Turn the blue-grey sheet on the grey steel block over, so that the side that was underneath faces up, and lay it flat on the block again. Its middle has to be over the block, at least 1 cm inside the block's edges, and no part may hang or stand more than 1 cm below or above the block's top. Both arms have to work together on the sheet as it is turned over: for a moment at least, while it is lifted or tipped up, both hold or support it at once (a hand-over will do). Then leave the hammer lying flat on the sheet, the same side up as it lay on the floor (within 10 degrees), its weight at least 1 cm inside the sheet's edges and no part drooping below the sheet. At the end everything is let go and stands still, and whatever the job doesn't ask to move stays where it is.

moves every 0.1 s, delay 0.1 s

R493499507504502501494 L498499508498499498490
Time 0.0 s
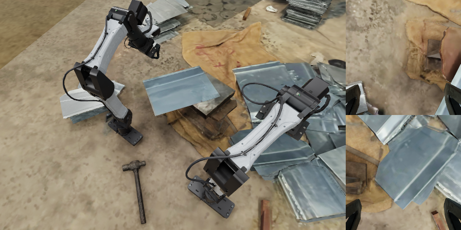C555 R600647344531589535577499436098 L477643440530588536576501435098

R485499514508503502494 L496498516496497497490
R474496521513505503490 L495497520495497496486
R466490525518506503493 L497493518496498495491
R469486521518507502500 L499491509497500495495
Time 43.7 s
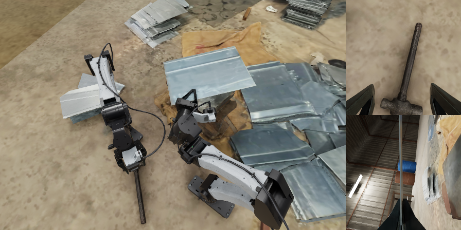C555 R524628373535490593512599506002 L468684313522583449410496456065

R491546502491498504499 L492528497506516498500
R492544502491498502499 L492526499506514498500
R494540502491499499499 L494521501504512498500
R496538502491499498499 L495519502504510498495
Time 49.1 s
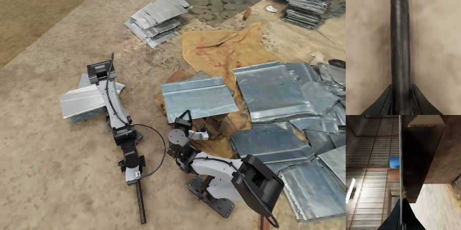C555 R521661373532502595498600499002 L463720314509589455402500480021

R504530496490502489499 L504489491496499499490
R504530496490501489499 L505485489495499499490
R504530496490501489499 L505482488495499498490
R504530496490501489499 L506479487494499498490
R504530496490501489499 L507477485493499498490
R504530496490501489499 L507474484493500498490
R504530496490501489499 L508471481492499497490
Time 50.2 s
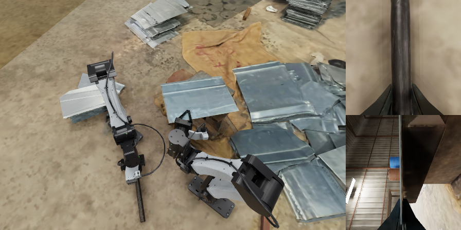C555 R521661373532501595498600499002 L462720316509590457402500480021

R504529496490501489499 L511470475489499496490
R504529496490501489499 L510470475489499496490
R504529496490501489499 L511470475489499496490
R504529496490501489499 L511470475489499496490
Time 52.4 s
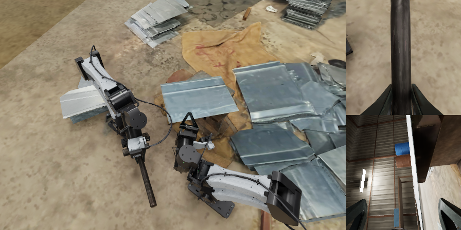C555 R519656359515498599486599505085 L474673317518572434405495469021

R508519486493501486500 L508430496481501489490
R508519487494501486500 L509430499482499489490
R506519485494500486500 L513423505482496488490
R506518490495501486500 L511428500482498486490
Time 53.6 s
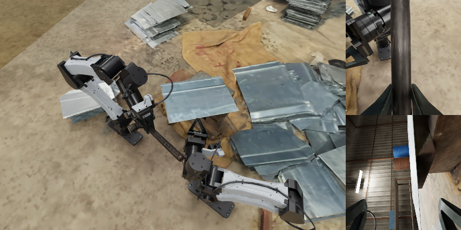C555 R530653353523499597491600503085 L487642335546563438420500440021

R538489507495516483500 L523436517493490485490
R535491506495513485500 L522439515493491485490
R533492506495512486500 L524440516495490484490
R532492507495511487500 L526442519496489485490
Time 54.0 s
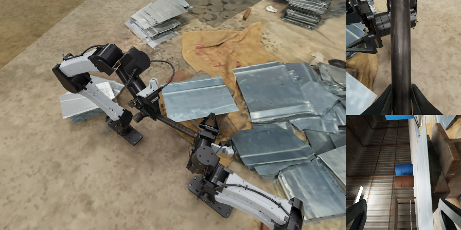C555 R543649355540498592496600504085 L492635342555564446429501430021

R528494507495509488500 L525446518497490485490
R527494506496508490500 L530449521499489485490
R525495506496507492500 L531452524501489486490
R524495505496506493500 L531454523501490487490
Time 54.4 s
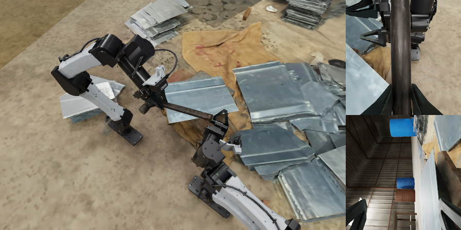C555 R554646356554495584500600506085 L498629351561565456440502420021

R523494505498505494500 L534457526502490488490
R523494505499505494500 L534462527503491489490
R523494504500505495500 L534465528504491490490
R522493504501504496500 L536470528505492491490
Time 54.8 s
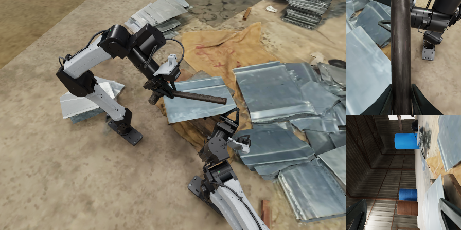C555 R565643356564490577503599510085 L507626361564570468452504412021

R521494504501503496500 L536475528505494493490
R521495505501502496500 L535477528505495493490
R521494504502501496500 L535485528505496495490
R520495503502501496500 L534490526504498497490
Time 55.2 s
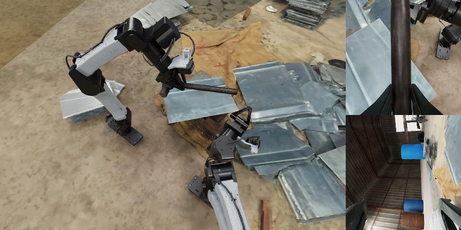C555 R576639354571483568508598516085 L517628373560577479461505408021

R519496503502500496500 L532494524504500498490
R517497502502499496500 L530496521503502499490
R515499502501498496500 L527497516502503498490
R511501503500497496500 L522495511502504497490
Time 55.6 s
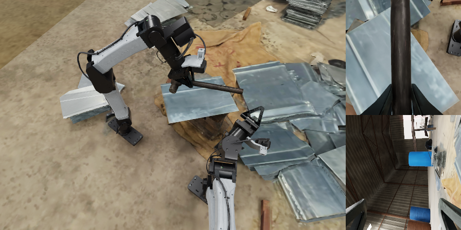C555 R585634352574475562514596523085 L525635381551584482463503407021

R508503504499496497500 L519492508501504496490
R505506506498496498500 L515487505501504494490
R504507505497496499500 L514486504500503493490
R504507505497497500500 L512487502500503493490
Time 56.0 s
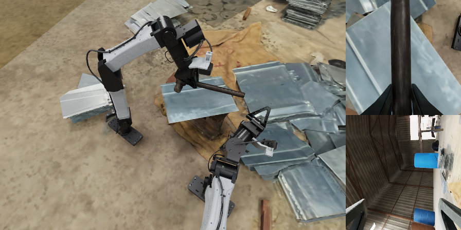C555 R587632351573470561517595526085 L528639383546587482461502408021

R505508504497498500500 L512487501499503494490
R505508503496498500500 L512487501499503494490
R505509503496498500500 L513487501499503494490
R505509503496498500500 L512488501499503493490
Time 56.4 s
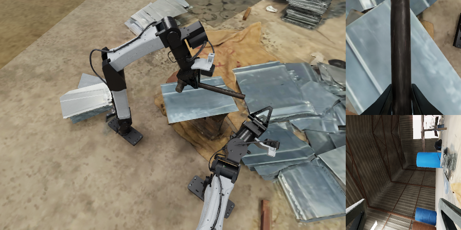C555 R589630350572467561520594527085 L529641385543589482460501409021

R504509503497498501500 L511487500499503493490
R503510504496498501500 L509485499499503493490
R502511505496498502500 L508484498498503492490
R502512505495499502500 L508482498498502492490
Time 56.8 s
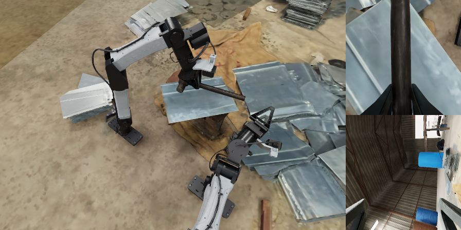C555 R589629350571465561521593528085 L530643385541589482459500409021

R503513505495499503500 L507481497498502492490
R503513505495499503500 L507481496498502492490
R503513505495499503500 L507482496498502492490
R503513504495500503500 L507482496498502492490
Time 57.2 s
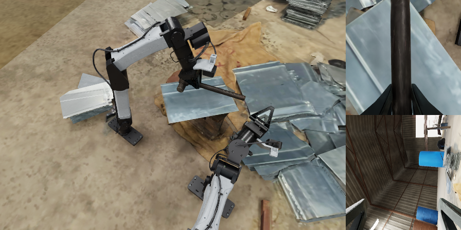C555 R589629350570465562522593529085 L530643386541589482459501409021

R504513504495500503500 L507482496498502492490
R504513504495500503500 L507482496498502492490
R504513504495500503500 L507482496498502492490
R504513504495500503500 L507482496498502491490
R504513504495500503500 L506484496498502492490
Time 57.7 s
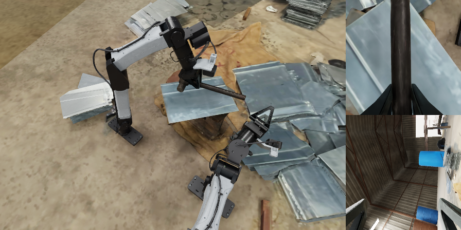C555 R589629350570465562522593529085 L530642386542589482458501409021

R503513504495500503500 L505489496498502494490
R502512505495500503500 L505489497499501494490
R501510504496500502500 L505489498499501494490
R501508503497500502500 L505490498499501494490
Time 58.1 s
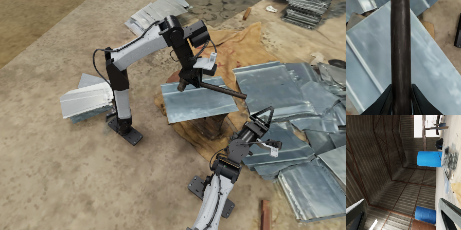C555 R590631350571467562521594527085 L531641385543588481458501409021

R501507502497500502500 L505490498499501494490
R501506502 L505490498499501494490
R500506502 L505490498499501494490
R500505502 L505489498499501494490
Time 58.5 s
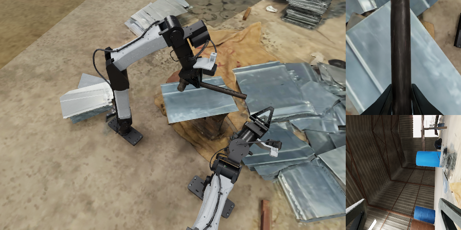C555 R590631350571468563520594526085 L531641385543588481458501409021

R500504501 L505490498499501494490
R501504501 L504490499499501495490
R500504501 L503491499500501495490
R500504501 L503491499500500496490
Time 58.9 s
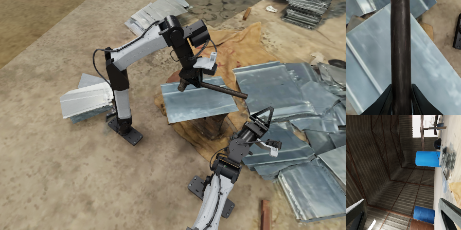C555 R590632351571468563520595526085 L531640385544587480457500410021

R500504501 L503492499500500496490
R500504501 L503492499500500496490
R500504501 L503493499500500496490
R500504501 L503493499500500496490
R500503501 L503493499500500496490
L503493499500500496490
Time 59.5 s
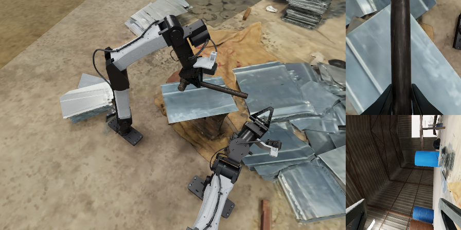C555 R590632351571469563519595525085 L531640385544587480457501410021

L502493499500500496490
L502493499500500497490
L501494499
L500494499
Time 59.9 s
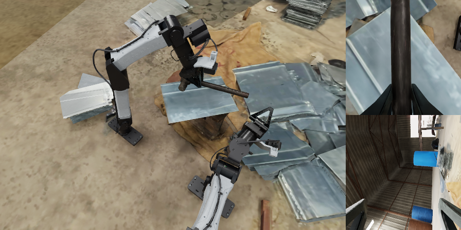C555 R590633351571470563519595524085 L532640385546587480457501410021

R500498499 L500495498
R500498498 L500495499
R500498498 L500496499
R500498498 L500496498
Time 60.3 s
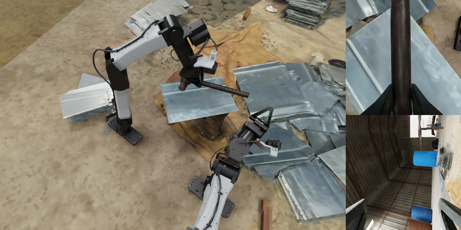C555 R590633351571470563519595524085 L532639385546587480457502410021

R500497498 L500496499
R500497498 L500496499
R500497498 L499499499
R499497499 L499502500
R499497499 L498504501499501500490
R499497499 L497507502
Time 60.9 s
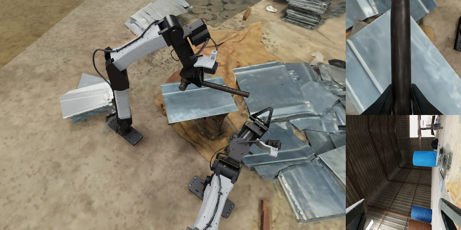C555 R590633351571471564518595523085 L532639385546586480457502410021

R500497498 L496508504
R500497498 L496510504499501500490
R500497498 L496509504
R500497498 L496505503500501498490
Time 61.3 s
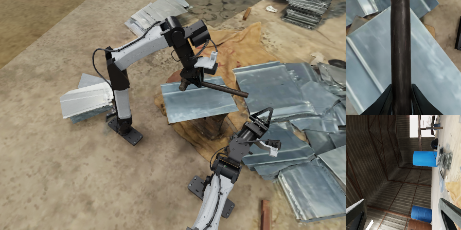C555 R590633351571471564518595523085 L533643387545587479457500410021

R500497498 L496502502500501497490
R500497498 L495502501500501496490
R500497498 L495503501500501496490
R500497498 L495503501500501497490
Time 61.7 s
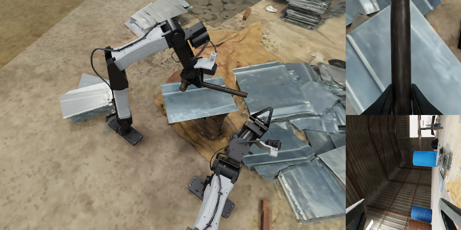C555 R590633351571471564518595523085 L533645389546586479458501409021

R499497499 L496503500
R499497499 L497504500
R499497499 L495506500
R500497498 L494507500
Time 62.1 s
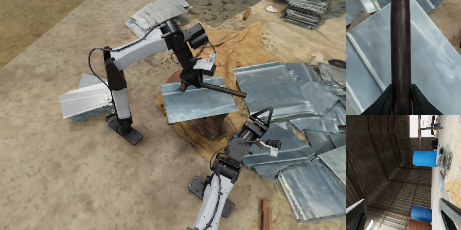C555 R590633351571471564518595523085 L533647390547586479457501410021

R500497498 L495506499
R500497498 L495506499500501499490
R500497498 L496506498
R500497498 L496506498
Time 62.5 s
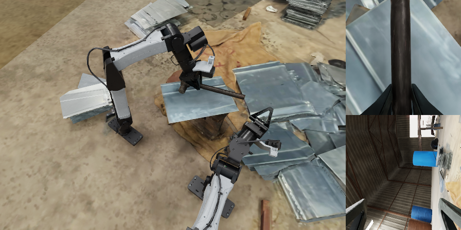C555 R590633351571471564518595523085 L533649390546586479457501410021

R500497498 L495506498
R500497498 L494506498
R499497499 L494506497
R499497499 L494506497
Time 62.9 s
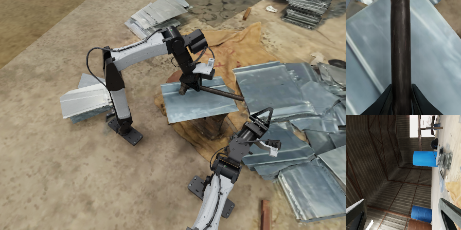C555 R590633351571471564518595523085 L532653391546586479457501410021

R499497499 L495506497
R500497498 L496506497
R500497498 L496507498
R500497498 L496507497
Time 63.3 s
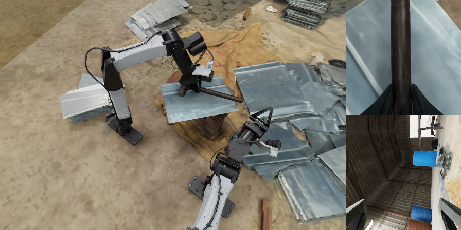C555 R590633351571471564518595523085 L532655391546586479457501410021

R500497498 L495507497
R500497498 L494506497500501499490
R500497498 L493506497500501500490
R500497499 L493506497
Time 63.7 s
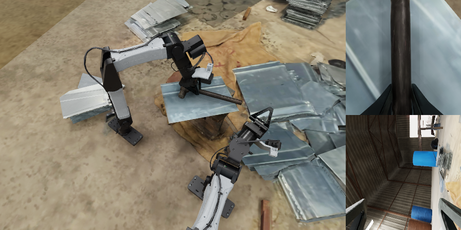C555 R590633351571471564518595523085 L532658391546586479457500410021

R500497499 L492508497499501501490
R500498499 L491508497499500502490
R500498499 L491510497
R499498499 L490513497499500504490
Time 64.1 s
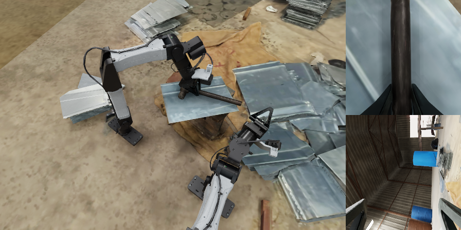C555 R590633351571470563519595524085 L532659391546586479457501410021

R499498500 L489516498499500505490
R499498499 L488519497498500507490
R500498499 L487522497498500507490
R500498499 L487525497498500508490
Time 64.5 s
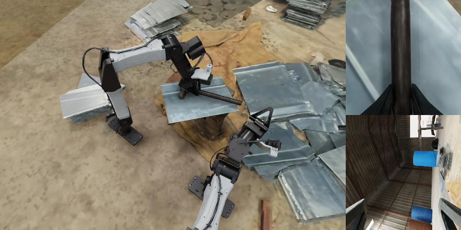C555 R590633351571470563519595524085 L532659391547586479457502410021

R500498499 L486528497498500510490
R500498499 L485531497497500512490
R500498499 L484534497497500513490
R500498499 L483537497497500514490
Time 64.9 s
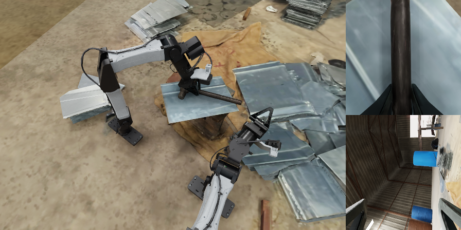C555 R590633351571470563519595524085 L532658390549585480457503410021

R500498499 L482539497497499514490
R500498499 L481542497497499516490
R500498499 L500500500500500500490
R500498499 L500500500
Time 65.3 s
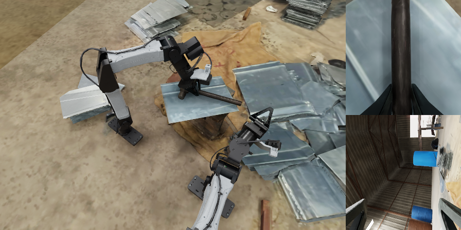C555 R590633351571470563519595524085 L532659390550584479457503410021

R500498499
R500498500
L499501500500500500534
L499501500500500501534
L499502500500500501527
L493511500499499506500
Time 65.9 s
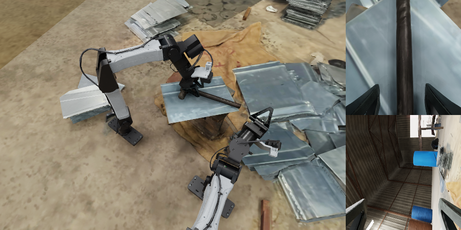C555 R590633351571470563519595524085 L535655391555581480457507410053

L489520500499499509500
L488521500499499510500
L485512501499499510516
L481502502499499511516
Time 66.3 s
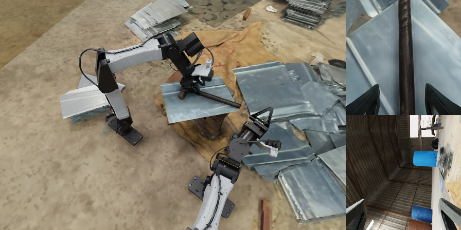C555 R590633351571470563519595524085 L536653391557579480457509410061

L476490504499499511508
L471487503498499513500
L468494502497499517500
L468502501495499519500
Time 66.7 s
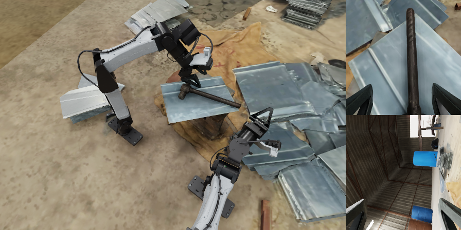C555 R590633351571470563519595524085 L535638393564575483458515410069

L472515500494499522500
L476525500494499523500
L480534499494500523500
L483537499494500521500
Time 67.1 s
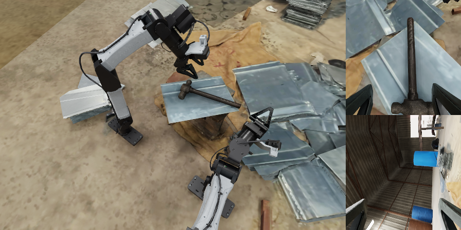C555 R590633351571470563519595524085 L531629393564575483458516410069

L486538500494499520500
L488537500495499519500
L489536500495499518500
L490535501495499517500
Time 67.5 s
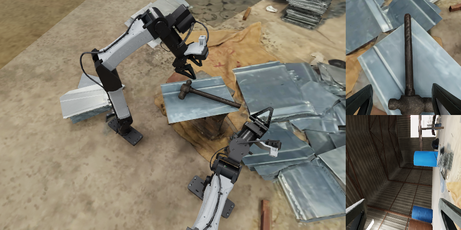C555 R590633351571470563519595524085 L529630393562576482458513410069

L490535501496499517500
L490535501496499517500
L490535501496499517500
L490535501496499517500
L490535501496499517500
L490535501496499517500
L491533501496499516500
L491528501497499514500
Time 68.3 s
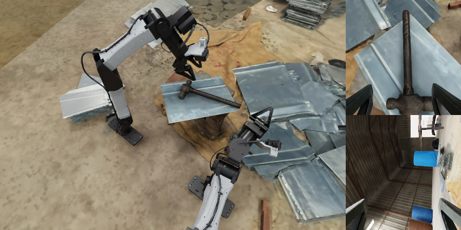C555 R590633351571470563519595524085 L529634393557580480456509410069

L491518501498498510500
L491511501499498507500
L492510500499498506500
L492510501500498506500
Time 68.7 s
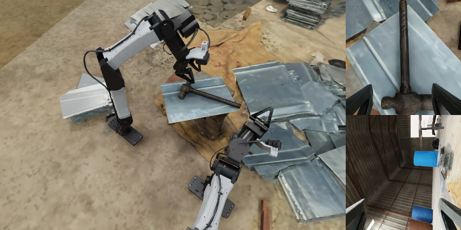C555 R590633351571470563519595524085 L528636393554581479456506410069

L493510501500499506500
L493509501500499506500
L493509500499499506500
L493509500500499505500
L494508501500499505500
L494508501500499505500
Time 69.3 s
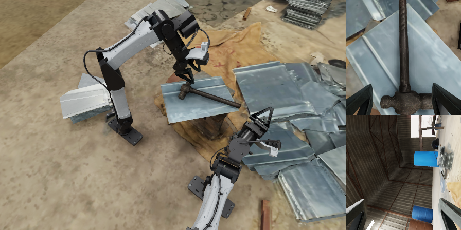C555 R590633351571470563519595524085 L528636393553582479456506410069

L494508501500499505500
L494508501500499505500
L494508501500498505500
L495508501500499505500
L496507500499499504500
L497506500499499503500
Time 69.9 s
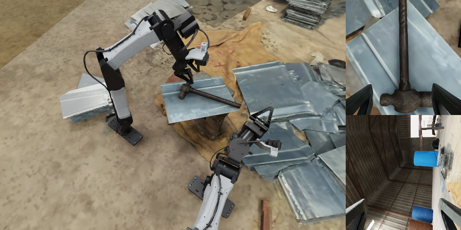C555 R590633351571470563519595524085 L527637393552583479456505410069

L497505500
L498505500
L498504500
L498504500
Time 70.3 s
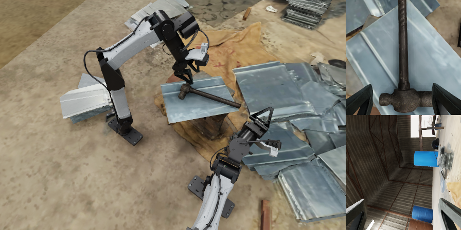C555 R590633351571470563519595524085 L527637393551583479456505410069

L498504500
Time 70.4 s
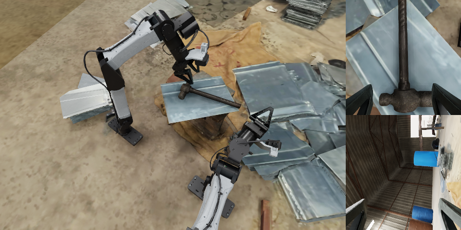C555 R590633351571470563519595524085 L527637393551583479456505410069

done
